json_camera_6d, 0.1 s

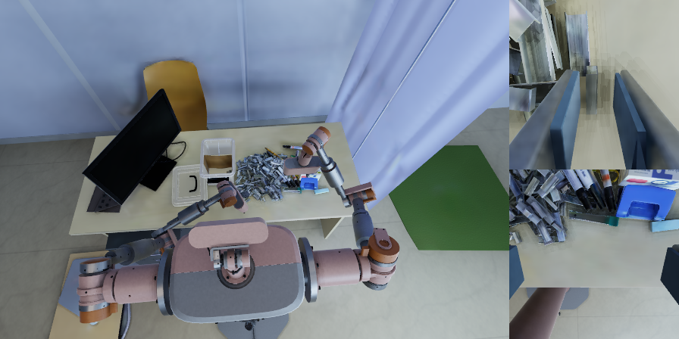R 191 25 1165, 2 33 94, 100 -8 0, 77. L -58 171 1324, 25 36 90, 50 75 -44, 18. Camera 1261, -2 -50 -87
{"right": {"position": [0.191, 0.025, 1.165], "rotation": [-0.074, -0.941, 0.332, 0.997, -0.077, 0.005], "gripper": 0.077}, "left": {"position": [-0.058, 0.171, 1.324], "rotation": [0.830, -0.558, -0.001, 0.501, 0.746, -0.440], "gripper": 0.018}}

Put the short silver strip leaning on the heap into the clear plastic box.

{"right": {"position": [0.191, 0.025, 1.165], "rotation": [-0.073, -0.941, 0.332, 0.997, -0.076, 0.004], "gripper": 0.078}, "left": {"position": [-0.058, 0.174, 1.329], "rotation": [0.831, -0.557, 0.004, 0.502, 0.745, -0.440], "gripper": 0.016}}
